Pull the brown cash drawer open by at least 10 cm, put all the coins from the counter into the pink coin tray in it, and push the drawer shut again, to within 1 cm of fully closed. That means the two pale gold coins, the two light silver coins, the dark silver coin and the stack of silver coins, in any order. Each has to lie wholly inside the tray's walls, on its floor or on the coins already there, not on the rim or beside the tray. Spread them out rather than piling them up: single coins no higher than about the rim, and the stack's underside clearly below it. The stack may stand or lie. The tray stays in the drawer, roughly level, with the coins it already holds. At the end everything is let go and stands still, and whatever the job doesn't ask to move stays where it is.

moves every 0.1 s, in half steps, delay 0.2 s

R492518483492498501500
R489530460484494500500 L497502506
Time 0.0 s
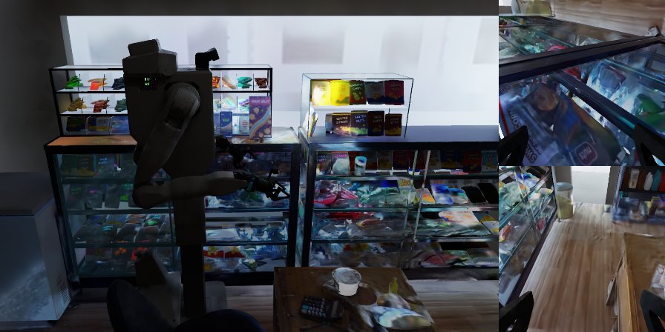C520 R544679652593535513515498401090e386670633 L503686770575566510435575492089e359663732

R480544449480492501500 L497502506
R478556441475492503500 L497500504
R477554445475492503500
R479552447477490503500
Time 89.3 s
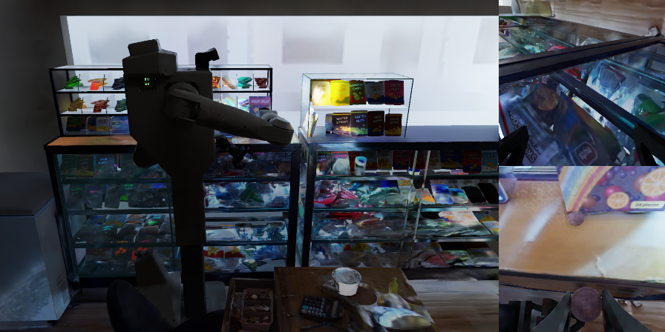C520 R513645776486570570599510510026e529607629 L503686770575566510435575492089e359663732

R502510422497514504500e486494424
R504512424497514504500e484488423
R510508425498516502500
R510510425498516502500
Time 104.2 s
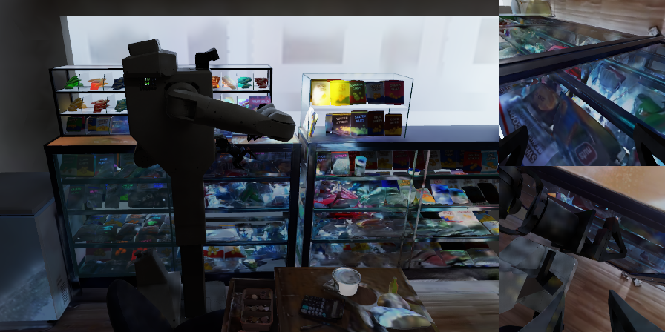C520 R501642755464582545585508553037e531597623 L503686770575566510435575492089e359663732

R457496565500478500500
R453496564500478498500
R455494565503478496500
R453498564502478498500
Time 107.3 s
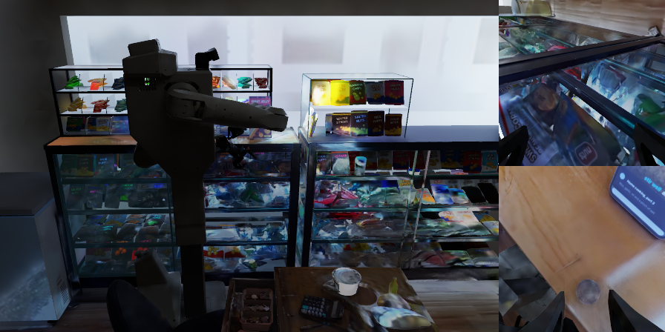C520 R472653791452582532565509576037e528603669 L503686770575566510435575492089e359663732

R496514503e490528503
R494516501
R498510500
R500510500
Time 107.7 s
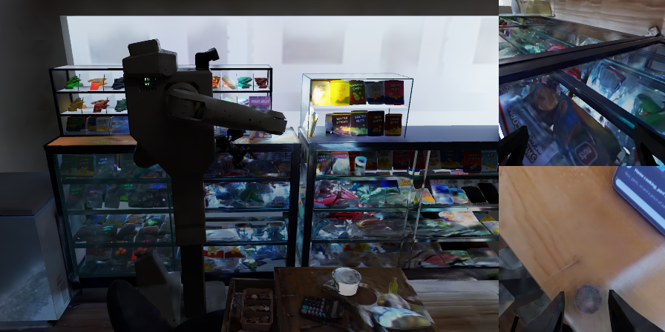C520 R471657791451581532564509576037e527606670 L503686770575566510435575492089e359663732

R502510502
R504508503
R504508503e492522501
R504508503e492522501
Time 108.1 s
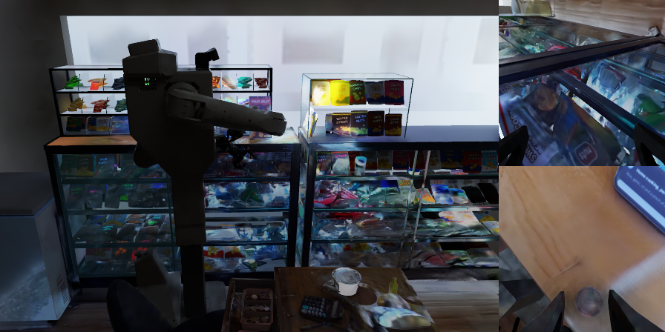C520 R471657791451581531564509576037e526608670 L503686770575566510435575492089e359663732

R500510500
R500506498
R500506500
R498506500
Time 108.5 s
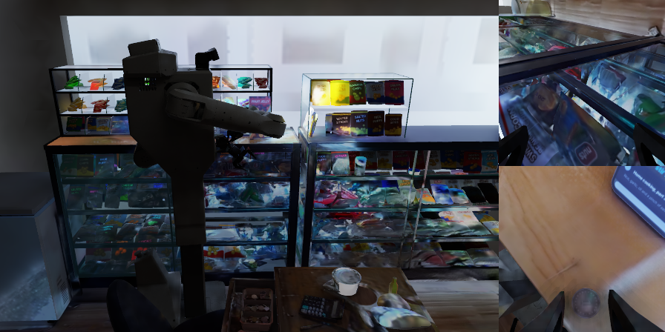C520 R471658792451581532564508576036e525609670 L503686770575566510435575492089e359663732

R498506498
R500506498
R498506500
R498506500498500500495
R498506500498500500495
R500506498498500500492
R500506498498500500492
R500506498498500498492
R504506501500500498492
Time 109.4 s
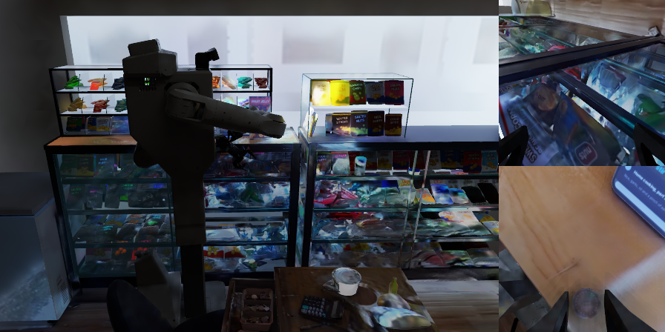C520 R471658792450581531564509577026e525609670 L503686770575566510435575492089e359663732

R504494503500500498492e496510499
R504482503500500498493e498504500
R504464503500502498495
R502446502502500500506
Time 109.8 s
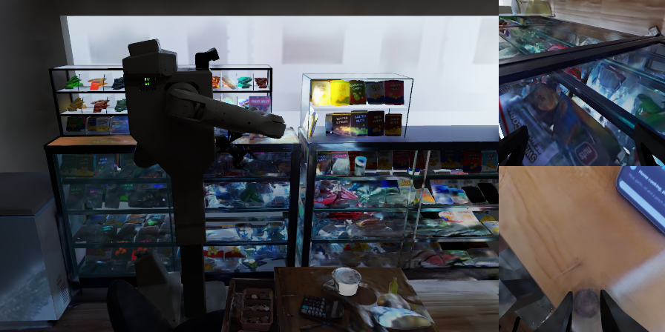C520 R471658791451582530564510576023e525610670 L503686770575566510435575492089e359663732

R498460500
R501472504
R500486500
R498490500
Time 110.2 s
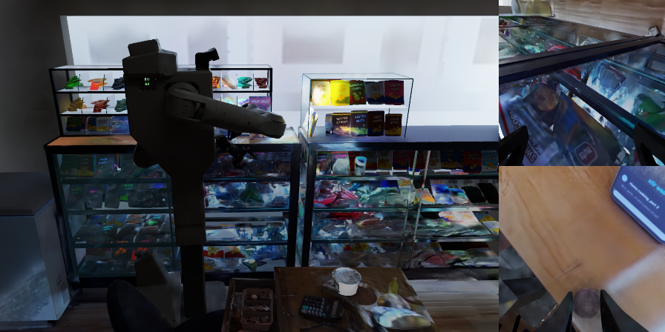C520 R472652792452582532565508576023e525609670 L503686770575566510435575492089e359663732

R498490500
R498490500
R498490500
R500494500
hold
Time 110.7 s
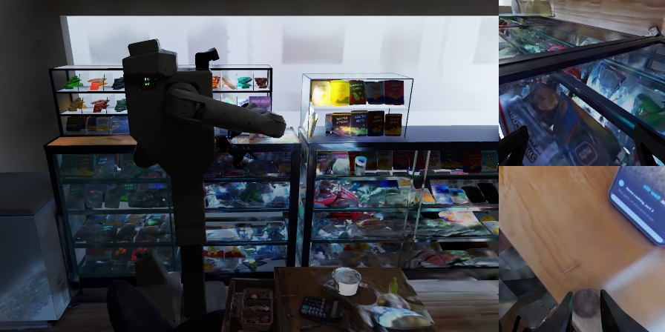C520 R471652792452582531564509576023e526609670 L503686770575566510435575492089e359663732

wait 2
R516486484
R532472468
R548468454
R555466451502504498500
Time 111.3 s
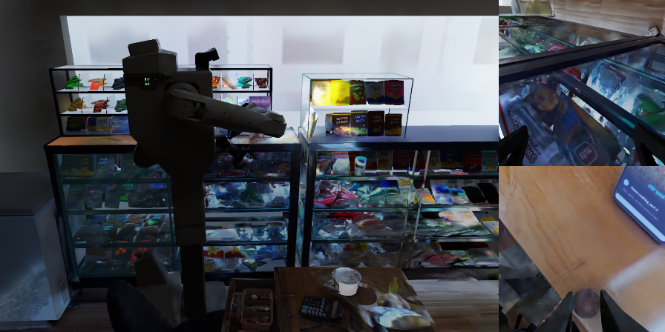C520 R472650788451582530563510577023e527607667 L503686770575566510435575492089e359663732

R553470448
R544484441500512500500
R544494439500520498500
R543502435498522500500e507498414
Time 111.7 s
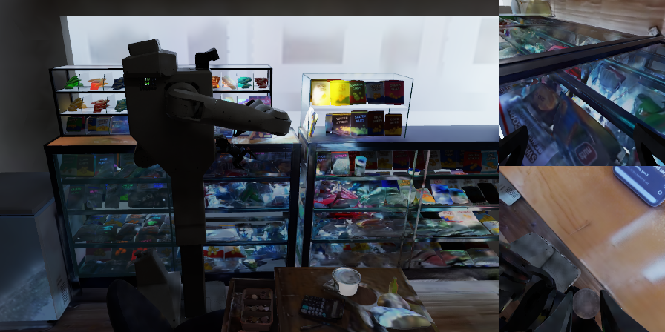C520 R483644777454582533568508573023e530603653 L503686770575566510435575492089e359663732

R541510433498522502500e504498412
R543508433498524500500
R541508435500522500500
R539512433500522502500
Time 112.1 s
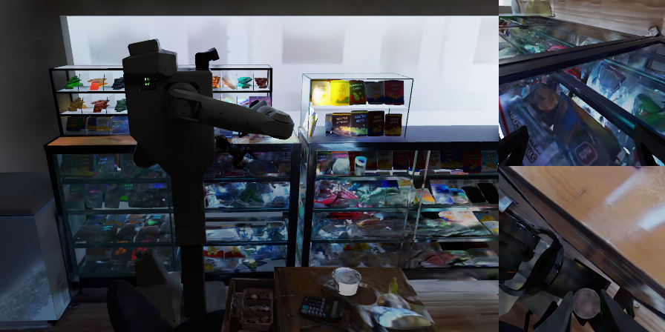C520 R491644765460583540578509562023e531603636 L503686770575566510435575492089e359663732

R537516432500524502500e489496412
R537516432500524502500e489486414
R537516430498522500500
R537518432498524500500
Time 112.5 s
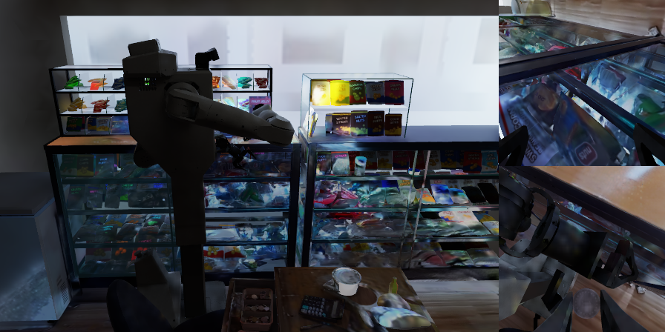C520 R498647752465582545587510548023e528605620 L503686770575566510435575492089e359663732

R535518434500524500500
R525530431500522502500e472496420
R525534431498522502500e472488420
R527532431498522502500
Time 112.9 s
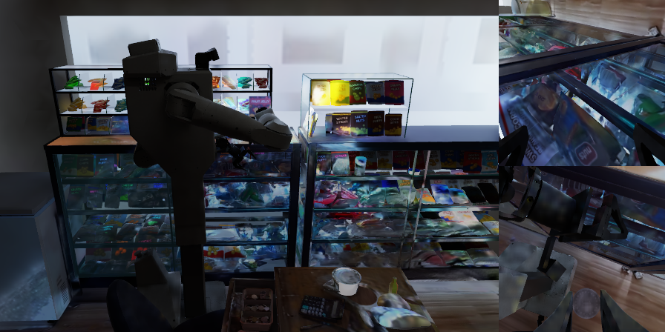C520 R504651739473582550593511534023e523605604 L503686770575566510435575492089e359663732

R530524437500524498500
R525534435500524500500e459502428
R513542433499522504500e459500430
R515542433500522502500
